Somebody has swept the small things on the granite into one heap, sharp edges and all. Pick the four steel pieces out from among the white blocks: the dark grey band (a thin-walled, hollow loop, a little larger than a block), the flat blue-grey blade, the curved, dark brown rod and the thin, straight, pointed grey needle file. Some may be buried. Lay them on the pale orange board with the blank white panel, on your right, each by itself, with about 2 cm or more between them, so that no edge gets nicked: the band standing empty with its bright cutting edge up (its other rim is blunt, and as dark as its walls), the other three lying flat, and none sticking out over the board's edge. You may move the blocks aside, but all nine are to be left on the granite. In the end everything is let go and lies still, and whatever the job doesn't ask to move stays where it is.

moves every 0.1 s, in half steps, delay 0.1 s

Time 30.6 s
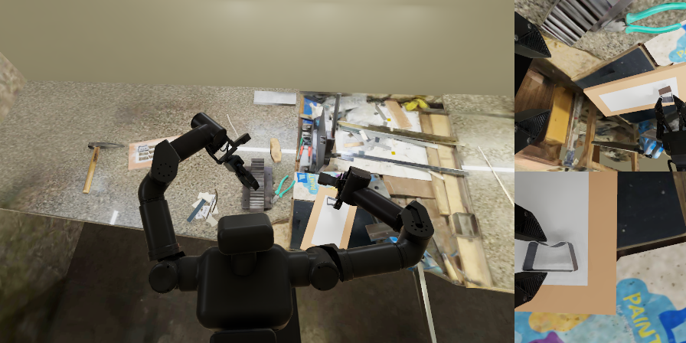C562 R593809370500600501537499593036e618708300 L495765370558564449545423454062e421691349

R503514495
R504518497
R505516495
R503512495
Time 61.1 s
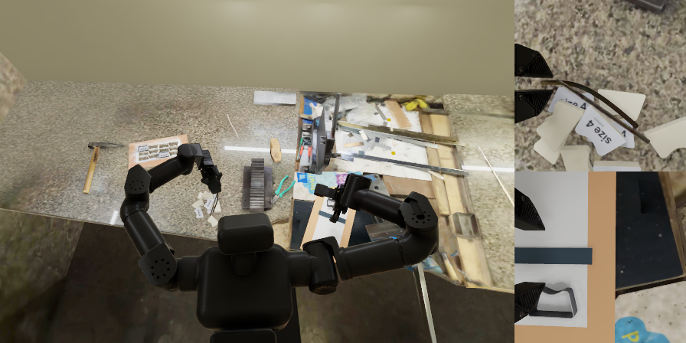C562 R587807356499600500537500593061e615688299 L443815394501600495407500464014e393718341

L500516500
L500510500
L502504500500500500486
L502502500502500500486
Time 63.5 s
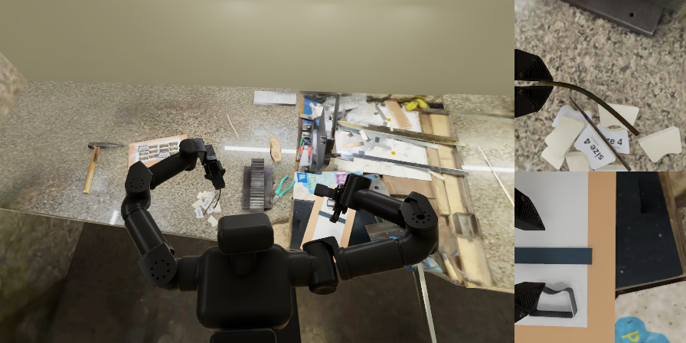C562 R587807356499600500537500593062e615688299 L448807396502600495407500464006e395715342

L501496504
L501496504
L501496504
L502496502
L502496502
L502496502
L502496502
L502496502
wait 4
L513500490495498497496e500504500
L544500462487498482496e495520495
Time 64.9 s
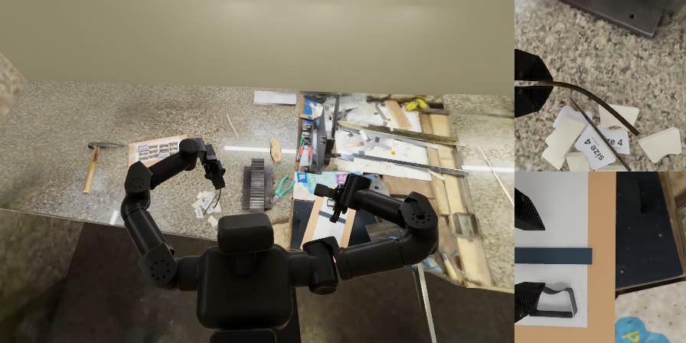C562 R587807356499600500537500593062e615688299 L449806396502600495407500464006e394715342

L587496427476496463496e486540488
L617480398463492447495e478558479
L629452387457490434496e473568470
L620420391453488427496e469574461
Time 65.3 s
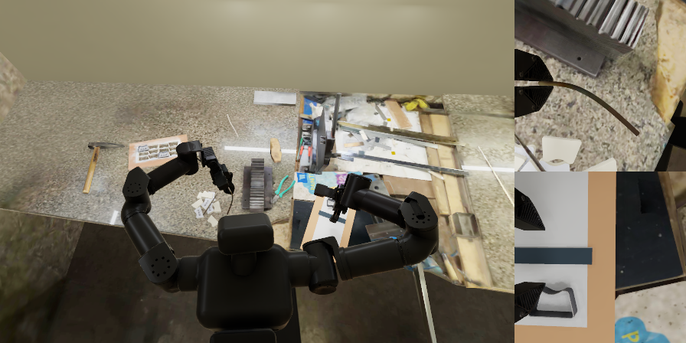C562 R587807356499600500537500593062e615688299 L468801381532592477412520458006e391722339

L600388406453486425496e466576451
L569368430457484426496e467572445
L537360453462484429496e466562443
L506368473467484436496e470552444
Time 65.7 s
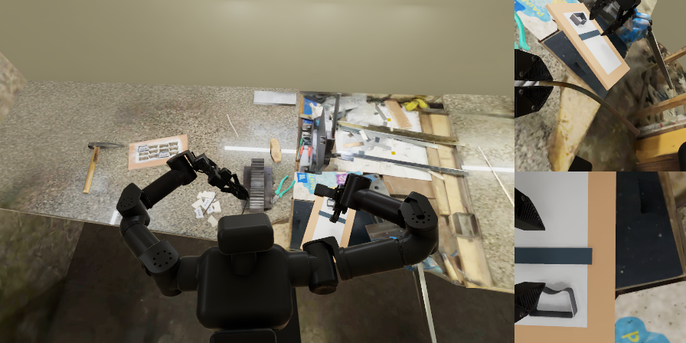C562 R587807356499600500537500593062e615688299 L487775365576552460436547439006e385735330

L486388488473486448496e473540450
L479416493479488461496e479530459
L483454497488492478496e488518474
L491486497496498490496e496508488
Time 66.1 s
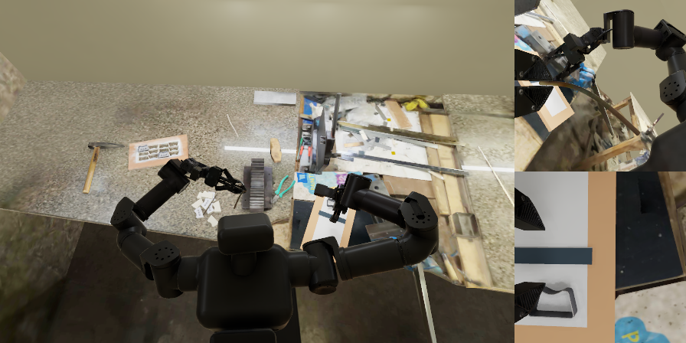C562 R587807356499600500537500593062e615688299 L486753363591516462459553426006e381742322

hold
hold
hold
hold
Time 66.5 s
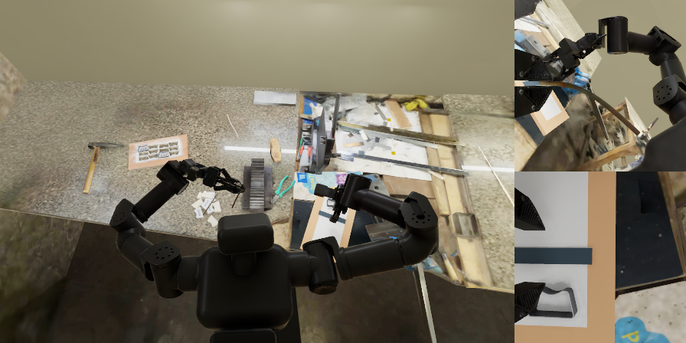C562 R587807356499600500537500593062e615689299 L485752363592513462461554425006e380743320

R479500510505496505500e503510495
R419496536520482521500e515534479
R331478567539466542500e524570464
R245436579557450562500e526606459
R179372569571434573500e518632473
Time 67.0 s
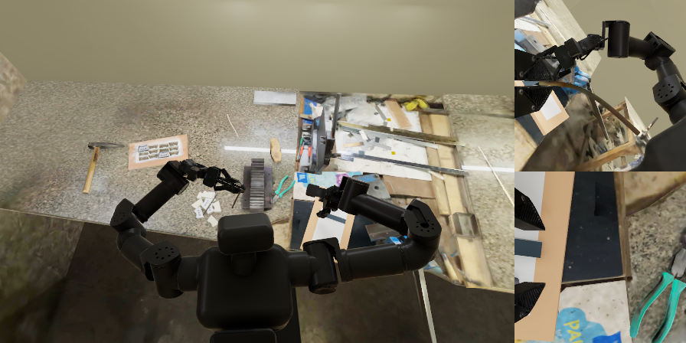C562 R564804365478596518521486597062e618697295 L485752363592513462461554425006e380743320

R291400535544458547500e507586491
R282356508551452548500e496586511
R232288471571434559500e484610527
R306344455546452543500e486580523
